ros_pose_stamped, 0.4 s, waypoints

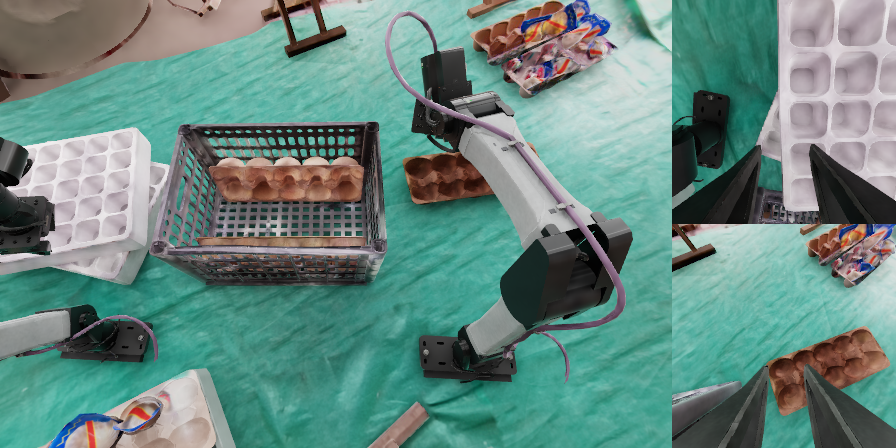R 464 -317 237, 67 -16 -73, -15 -99 7, 35. L 174 476 183, -6 26 -96, 97 23 0, 47. Camera -20 -138 788, 38 4 -92, 5 -100 -2
right_pose: {position: {x: 0.4644, y: -0.3173, z: 0.2368}, orientation: {x: 0.927, y: -0.058, z: 0.365, w: 0.061}}
right_gripper: {position: 0.0349}
left_pose: {position: {x: 0.1740, y: 0.4755, z: 0.1834}, orientation: {x: -0.614, y: -0.777, z: -0.083, w: 0.106}}
left_gripper: {position: 0.0469}

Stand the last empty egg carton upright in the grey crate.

right_pose: {position: {x: 0.4355, y: -0.3942, z: 0.2018}, orientation: {x: 0.902, y: -0.313, z: 0.297, w: -0.003}}
right_gripper: {position: 0.0314}
left_pose: {position: {x: 0.1739, y: 0.4755, z: 0.1833}, orientation: {x: -0.614, y: -0.777, z: -0.083, w: 0.106}}
left_gripper: {position: 0.0458}
